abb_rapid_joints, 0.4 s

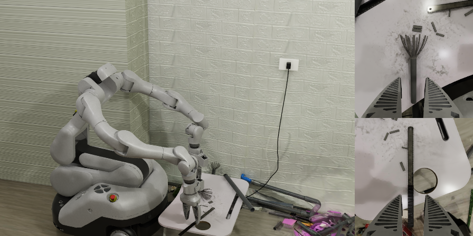R joints 15 -35 -83 -67 10 -47 60, 583 -215 49, 4 10 -99, 94 -33 0, 58. L joints -13 28 76 -69 -122 76 54, 490 117 57, 0 -1 -100, -47 -88 0, 61. Camera 1166 -2169 1462, -30 87 -38, 95 32 0
T_ROB_R: MoveAbsJ [14.9,-34.7,-82.6,-66.6,10.1,-46.8,60.4], vmax, fine, tool0;
T_ROB_R: g_MoveTo 57.9;
T_ROB_L: MoveAbsJ [-12.5,27.8,75.9,-68.5,-122.2,75.7,54.1], vmax, fine, tool0;
T_ROB_L: g_MoveTo 60.5;

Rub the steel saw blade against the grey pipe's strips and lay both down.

T_ROB_R: MoveAbsJ [14.1,-33.9,-82.8,-65.9,10.2,-46.8,59.6], vmax, fine, tool0;
T_ROB_R: g_MoveTo 38.0;
T_ROB_L: MoveAbsJ [-16.5,28.2,84.3,-69.2,-121.8,71.2,47.8], vmax, fine, tool0;
T_ROB_L: g_MoveTo 45.7;
